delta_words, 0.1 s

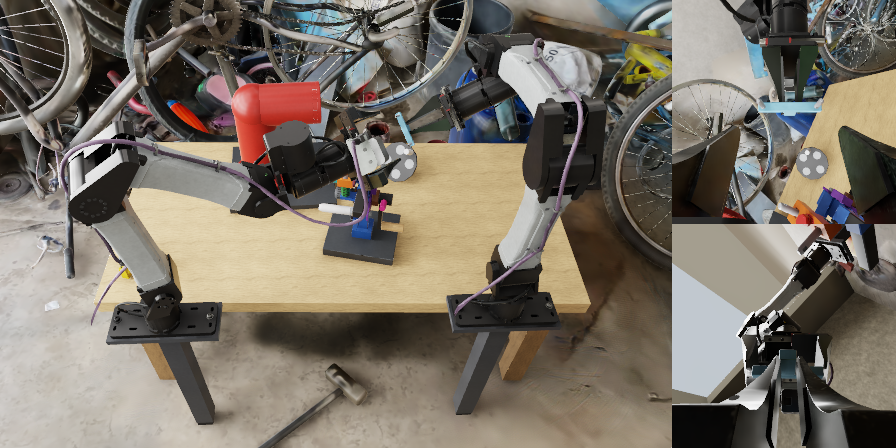R 142 657 816, -87 49 -7, 42 67 -61, 14. L 89 639 762, 88 -14 46, 43 68 -60, 86. Camera 1402, 0 75 66, 100 0 0

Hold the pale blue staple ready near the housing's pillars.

R left 1 away 1 tipaway 0 close 14 L tipaway 0 open 1
